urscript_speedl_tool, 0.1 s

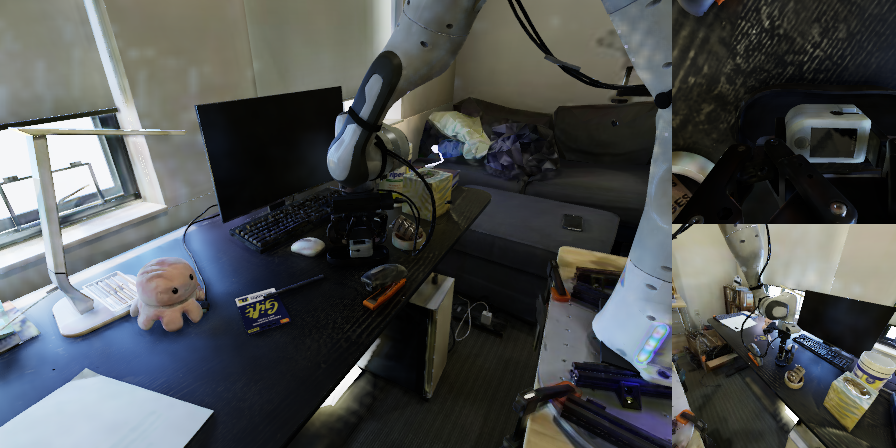R 41 465 805, 3 100 0, -100 3 1, 61. Camera 506, -2 44 90, 100 5 0

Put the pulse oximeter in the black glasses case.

speedl(in_tool([0.001, -0.001, 0.007, 0.00, 0.00, 0.00]), a=5)
rq_move(193)
